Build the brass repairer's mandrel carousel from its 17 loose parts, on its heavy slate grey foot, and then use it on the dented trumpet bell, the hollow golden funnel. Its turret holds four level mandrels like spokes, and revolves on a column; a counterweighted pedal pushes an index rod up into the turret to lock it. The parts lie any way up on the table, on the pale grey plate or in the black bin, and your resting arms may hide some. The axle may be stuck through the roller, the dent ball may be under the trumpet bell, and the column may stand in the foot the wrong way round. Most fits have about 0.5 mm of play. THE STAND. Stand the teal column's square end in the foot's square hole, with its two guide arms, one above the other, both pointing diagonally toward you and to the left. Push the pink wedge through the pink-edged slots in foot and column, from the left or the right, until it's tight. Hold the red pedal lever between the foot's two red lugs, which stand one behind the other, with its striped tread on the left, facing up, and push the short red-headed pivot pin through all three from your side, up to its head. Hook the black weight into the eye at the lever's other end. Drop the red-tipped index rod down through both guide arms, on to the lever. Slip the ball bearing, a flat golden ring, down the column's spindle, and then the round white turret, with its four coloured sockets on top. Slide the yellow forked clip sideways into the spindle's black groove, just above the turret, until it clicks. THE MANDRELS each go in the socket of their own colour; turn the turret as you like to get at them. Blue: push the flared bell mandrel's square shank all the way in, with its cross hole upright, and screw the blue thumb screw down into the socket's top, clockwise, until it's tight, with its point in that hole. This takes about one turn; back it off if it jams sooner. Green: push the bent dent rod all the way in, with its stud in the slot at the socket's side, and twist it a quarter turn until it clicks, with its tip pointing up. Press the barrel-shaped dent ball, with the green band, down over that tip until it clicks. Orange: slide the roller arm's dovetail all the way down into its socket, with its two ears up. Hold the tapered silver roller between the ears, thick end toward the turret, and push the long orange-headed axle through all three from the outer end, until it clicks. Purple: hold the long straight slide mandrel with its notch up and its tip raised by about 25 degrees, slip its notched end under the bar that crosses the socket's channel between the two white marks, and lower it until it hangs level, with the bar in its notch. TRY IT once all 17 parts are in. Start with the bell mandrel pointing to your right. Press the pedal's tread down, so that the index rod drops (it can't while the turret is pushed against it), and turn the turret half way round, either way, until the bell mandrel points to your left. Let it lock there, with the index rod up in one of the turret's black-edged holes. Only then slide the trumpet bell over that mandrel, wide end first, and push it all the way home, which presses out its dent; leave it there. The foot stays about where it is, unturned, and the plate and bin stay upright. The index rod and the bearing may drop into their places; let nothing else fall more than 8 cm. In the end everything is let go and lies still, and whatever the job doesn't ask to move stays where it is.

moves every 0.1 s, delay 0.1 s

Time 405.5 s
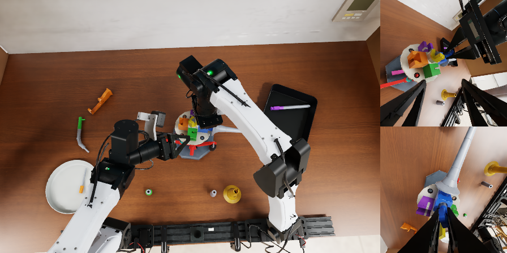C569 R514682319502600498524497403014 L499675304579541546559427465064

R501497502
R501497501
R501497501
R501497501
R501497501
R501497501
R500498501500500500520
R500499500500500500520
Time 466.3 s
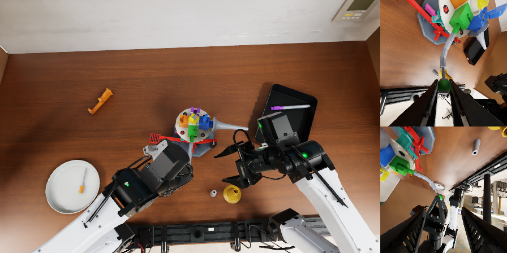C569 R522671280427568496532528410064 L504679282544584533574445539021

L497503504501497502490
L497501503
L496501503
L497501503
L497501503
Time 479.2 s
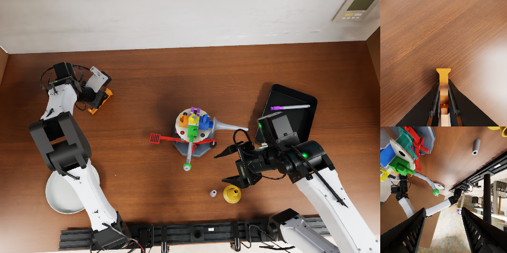C569 R522671280427568496532528410064 L419724364531585543582499443014

L499500500500500500486
L499499500500500500486
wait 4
R490498517504503499500 L504485492498503499490
R480495534507506499500 L508471485495505498490
R476497537506508497500 L516451483498513500490
R478496534503508497500 L520432490505520504490
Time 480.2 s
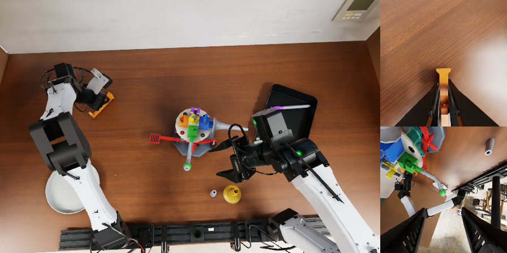C569 R517671286426567500531535412064 L421723358536588532580489441015

R483496527502507497500 L529415493513528505490
R485496523502506497500 L536403493519533505490
R491497515502505498500 L541404486520534502490
R496495511502504498500 L541411480519534501490
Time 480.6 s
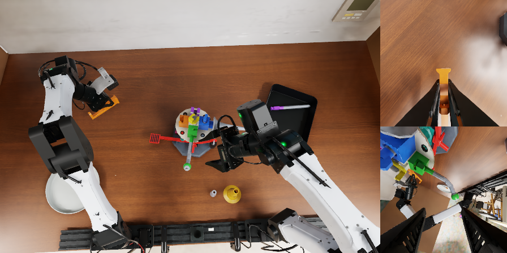C569 R511671292427568504529536411064 L431707348543589518563485424015

R499495509501503499500 L542420474517532499490
R499495508502502499500 L542425472517530499490
R499495508 L546430473517528498490
R500495507 L548433473517526498490
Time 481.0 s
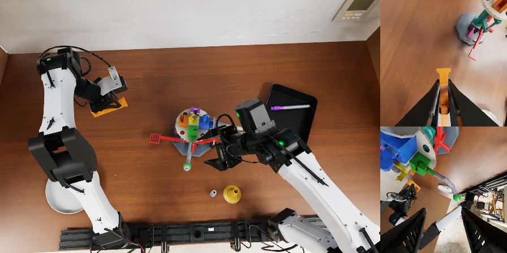C569 R510671293428569505528536411064 L444688336550586506536486408015

R500496506 L555441477516524498490
R500498503 L560449481515521498490
R500499502 L569461486513518499490
L574469488511515499490
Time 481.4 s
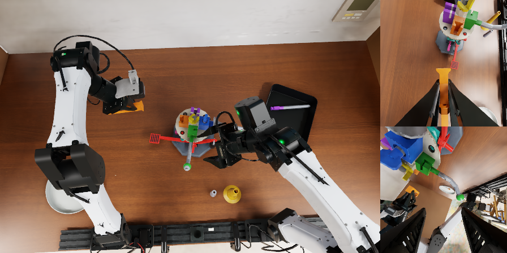C569 R510670295428569507527537411064 L461676328552586499511492401015

L574480490510513499490
L569488491508510498490
L546499490505505499490
L525505491503502499490
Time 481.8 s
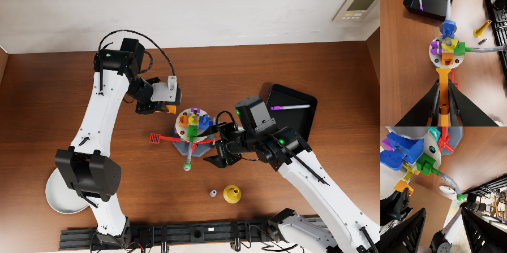C569 R510670295428569507527537411064 L486675326552586495491500400015

L508504493502499500490
L500500496503498500490
L498496497504498499490
L498493496504499499490
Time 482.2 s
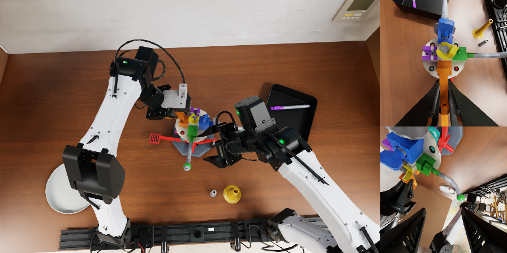C569 R510670295428569507527537411064 L490682324550586492490496401015

L499489497504499499490
L499487499505499498490
L499486500505499498490
L500485500505499498490
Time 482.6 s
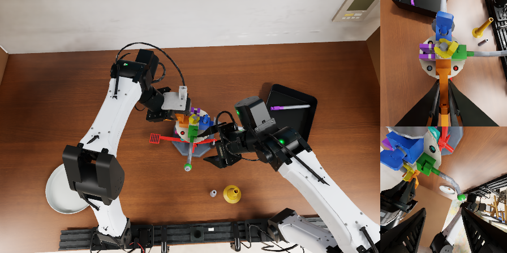C569 R510670295428569507527537411064 L490683323550586491491495401015

L500485500505499498490
L500484500505499498490
L500486500505499498490
L500491500503499499490
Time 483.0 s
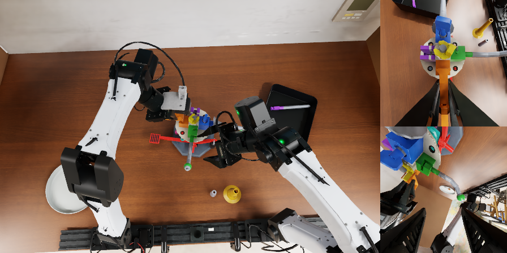C569 R510670295428569507527537411064 L490681323551586494491498400015

L500497500
hold
hold
hold
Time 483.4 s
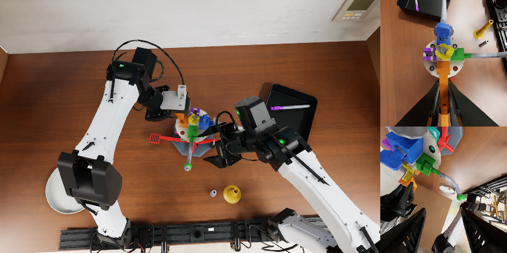C569 R510670295428569507527537411064 L490679323551586496491500400015

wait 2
L500502500
L500504501500502500490
L499506501
L499507502499503500490
L500507501499503500490
L500506502
L500506502
L500506502
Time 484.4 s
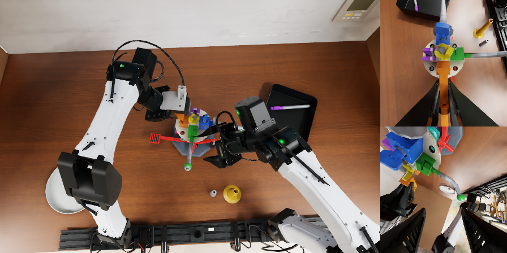C569 R510670295428569507527537411064 L490679323551586496490501400015

L500506502
L500506502
L500505502
L500502502
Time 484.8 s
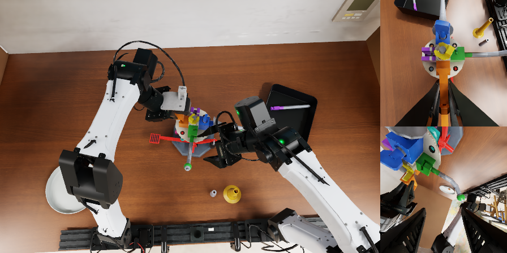C569 R510670295428569507527537411064 L490681323551586494489500401015

L500499502
L500498502
L499498502
L500498502
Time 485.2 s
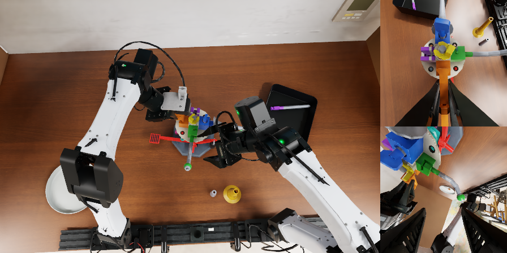C569 R510670295428569507527537411064 L490681323551586494488500401015

L500498501
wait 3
L499501500
L499502500
L499503499
L499504499
L499505498
L499505498
L499506498
L499507498
L499507498
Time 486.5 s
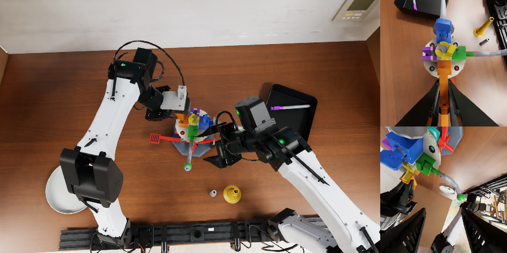C569 R510670295428569507527537411064 L490681324551586494489500401015

L499507497
L499507497
L499507497
L499505497
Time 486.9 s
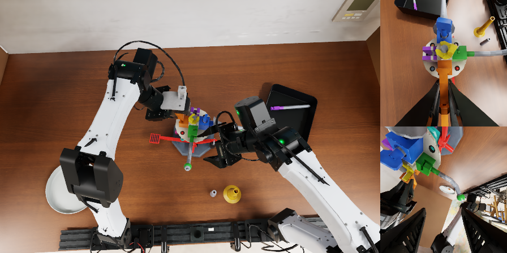C569 R510670295428569507527537411064 L490682324551586494489500401015

L499503498
hold
hold
hold
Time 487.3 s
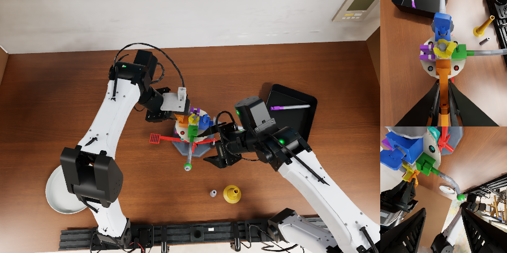C569 R510670295428569507527537411064 L490683323551586493489499401015

hold
L500501500
L500502500
L500504500
L500504500
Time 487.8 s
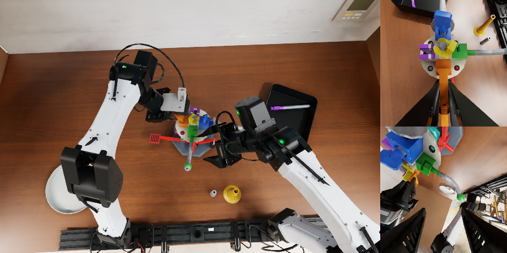C569 R510670295428569507527537411064 L490684323551586493489499401015

L500502499
hold
hold
hold
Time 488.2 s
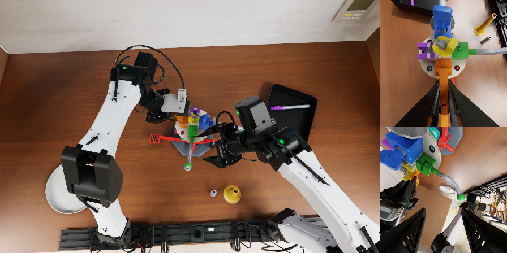C569 R510670295428569507527537411064 L490685323551586493489499401015

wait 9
L501500500
L502502499501501502490
L502504499
L500506500
L501507500
L500508500
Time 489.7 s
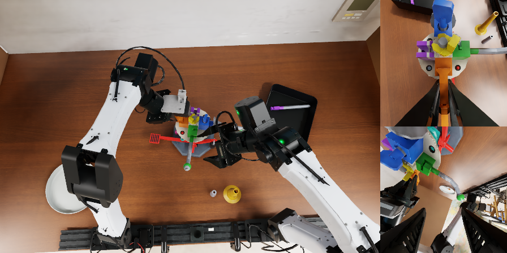C569 R510670295428569507527537411064 L490687324551586493489499401015

L500507499
L500508499
L500508500
L500507500
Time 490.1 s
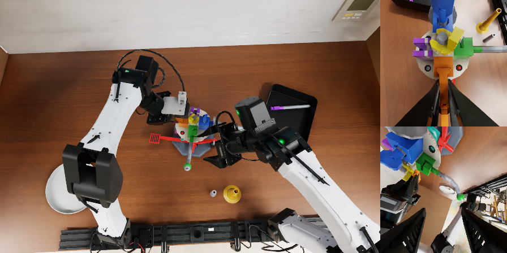C569 R510670295428569507527537411064 L490689324551586494489499401015

L500505500
L500503500
hold
hold
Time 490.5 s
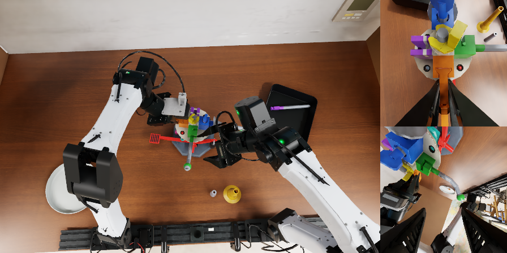C569 R510670295428569507527537411064 L490691324551586494489499401015

hold
L500500500
L500498500
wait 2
L500498500500500500522
L500498500500500500522
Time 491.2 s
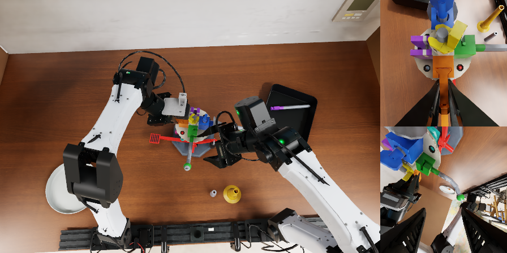C569 R510670295428569507527537411064 L490691324550586494489499401017

L501498500500500500517
L501498501
L502497501
L501497501
L501497501
L501497501
L501498501
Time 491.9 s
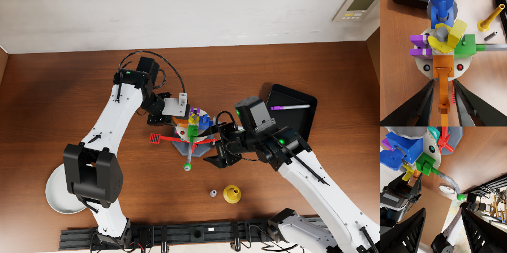C569 R510670295428569507527537411064 L490690324550587494488500401035

hold
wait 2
R518503500506497495500 L497496497499500500500
R536506500513494490500 L493492495498500500500
R551502509520495488500 L490487496
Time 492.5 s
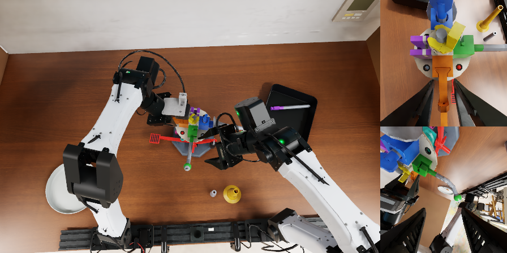C569 R513672293430572505529535411064 L489690323549587493488498401035

R558497518527496487500 L489484499500501500500
R560498524526498486500 L485481498499501500500
R560500526525499484500 L482480496498500500500
R556501525521500484500 L487470501502501501507
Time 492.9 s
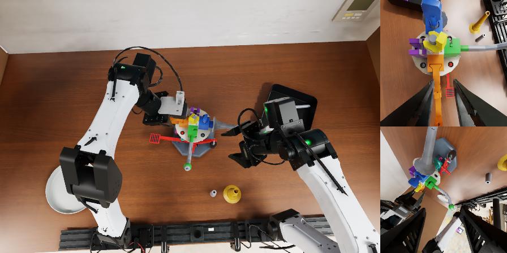C569 R530672298439577519533547418064 L487684320548587489487494401035

R551500523519501484500 L494460508507503501507
R544498521515501486500 L519455508513508502500
R540497520513502487500 L538461502514512503500
R534498518510502489500 L558473491512515504500
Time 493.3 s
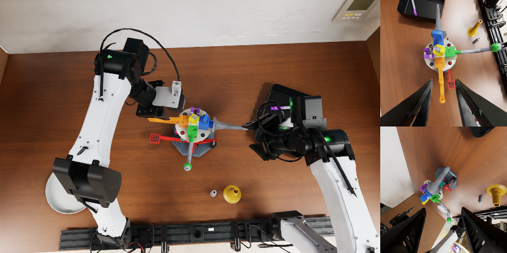C569 R545672306449579533537555425064 L488667321548587496483505402042

R529502517507503491500 L564483486510514504500
R520502512504502493500 L563495479506512505500
R513500508504501495500 L562503474503510506500
R509499505503501496500 L557513465500510509500
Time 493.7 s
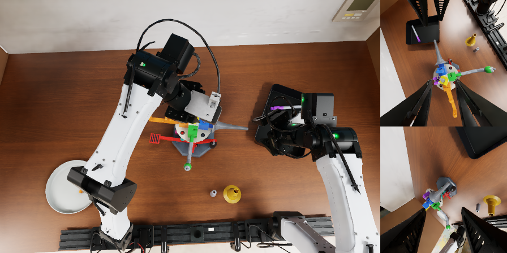C569 R551673310454581538539556427064 L511655312548588500462521410042

R508499504503501497500 L552521458498509511500
R508499504503502497500 L535535452494509515500
R508499504503502497500 L521546449492508518500
R506499503502501497500 L504558455491505519500
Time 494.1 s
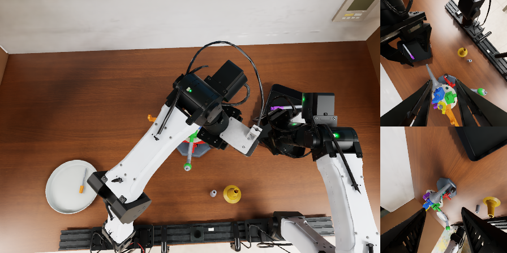C569 R552673310456581539539556427064 L528658295541591491445517418042

R504499501 L494557462494504517500
R502499501 L488552474498502511500
R501498501 L487550481501501507500
R501498500 L483552484501501506500
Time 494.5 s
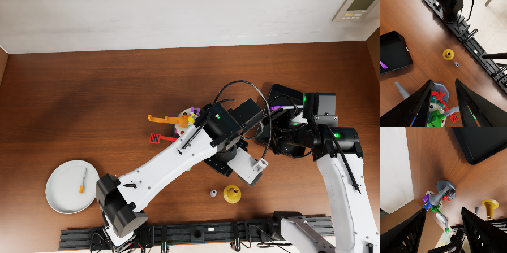C569 R554673311458581540540556428064 L529675282527595483438504422042

R500498500 L478554483501501506500
L476551485500500506500
L476547487500500505500
L479542489501499504500
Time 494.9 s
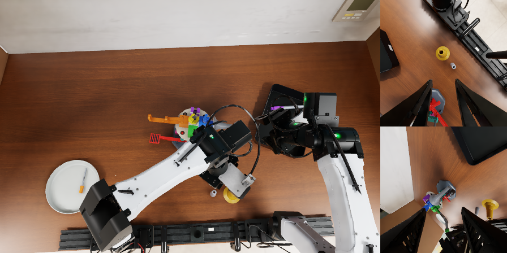C569 R554673311458581540540557428064 L525690277526595483436503423042

L481540490501499504500
L483538489499499506500
L485538487497499507500
L489529490498499507500
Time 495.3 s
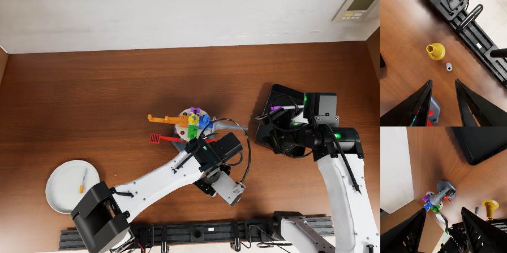C569 R554673311458581540540557428064 L521700274525595484436503423042

L490520494498499506500
L492515498499499505500
L492515499499499505500
L492515499499499505500
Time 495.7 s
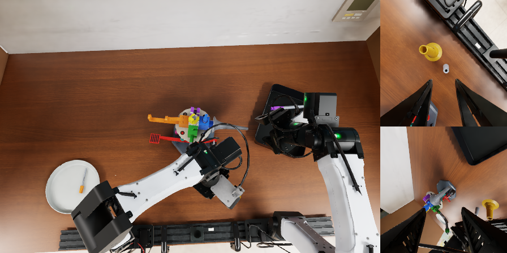C569 R554673311458581540540557428064 L521702272523596483436502423042

L492515499499499505500
L493513499499499504500
L495510499499499503500
L497507500
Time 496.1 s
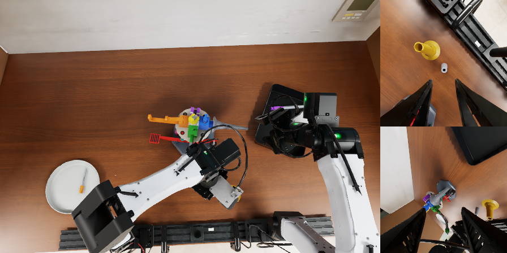C569 R554673311458581540540557428064 L519704272521596482436500423042

L499504500
hold
hold
hold
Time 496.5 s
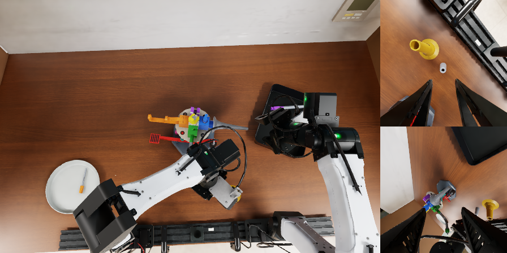C569 R554673311458581540540557428064 L519706272520596482436499423042

hold
R497495504509491496492
R494491508518481491492
R493490510524474486500
R491492508525471484500
R488494507526469482500
